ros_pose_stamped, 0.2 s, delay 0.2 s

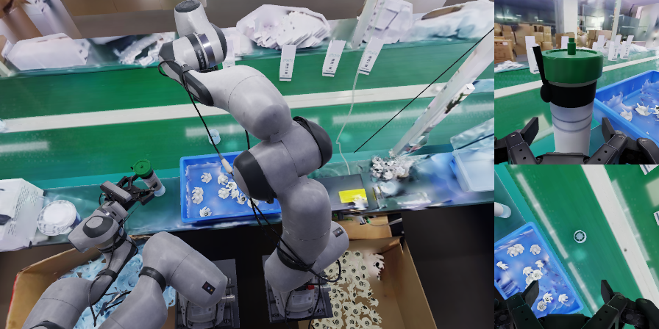R 603 80 385, 3 -2 -100, 88 -48 4, 89. L 408 369 137, 78 -57 -26, -58 -81 1, 89. Camera -140 -3 1189, 48 -3 -88, -10 -100 -2
right_pose: {position: {x: 0.6029, y: 0.0795, z: 0.3846}, orientation: {x: 0.859, y: 0.511, z: 0.008, w: 0.018}}
right_gripper: {position: 0.0887}
left_pose: {position: {x: 0.4080, y: 0.3688, z: 0.1369}, orientation: {x: 0.756, y: -0.240, z: 0.578, w: 0.190}}
left_gripper: {position: 0.0892}

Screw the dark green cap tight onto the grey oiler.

right_pose: {position: {x: 0.6028, y: 0.0797, z: 0.3847}, orientation: {x: 0.859, y: 0.511, z: 0.008, w: 0.018}}
right_gripper: {position: 0.0892}
left_pose: {position: {x: 0.3564, y: 0.4048, z: 0.1794}, orientation: {x: 0.757, y: -0.245, z: 0.576, w: 0.188}}
